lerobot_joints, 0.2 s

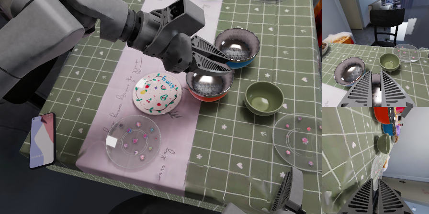R joints -91 -18 -32 -122 -81 -56 0, 377 -250 47, 87 -32 -38, 36 -13 92, 12. L joints 18 27 38 -91 -5 35 -52, 587 -71 117, 26 -72 -64, -96 -26 -10, 24. Camera 229 -60 563, 43 21 -88, 25 -96 -11
{"right_j1.pos": -91.5, "right_j2.pos": -18.2, "right_j3.pos": -32.4, "right_j4.pos": -121.6, "right_j5.pos": -81.0, "right_j6.pos": -55.5, "right_j7.pos": 0.3, "right_grip.pos": 10, "left_j1.pos": 18.2, "left_j2.pos": 27.3, "left_j3.pos": 38.5, "left_j4.pos": -91.0, "left_j5.pos": -5.1, "left_j6.pos": 35.3, "left_j7.pos": -51.9, "left_grip.pos": 20}

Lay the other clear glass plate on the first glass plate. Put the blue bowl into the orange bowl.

{"right_j1.pos": -91.5, "right_j2.pos": -18.2, "right_j3.pos": -32.4, "right_j4.pos": -121.6, "right_j5.pos": -81.0, "right_j6.pos": -55.5, "right_j7.pos": 0.3, "right_grip.pos": 11, "left_j1.pos": 16.4, "left_j2.pos": 23.4, "left_j3.pos": 38.9, "left_j4.pos": -87.9, "left_j5.pos": -4.0, "left_j6.pos": 37.5, "left_j7.pos": -48.5, "left_grip.pos": 25}
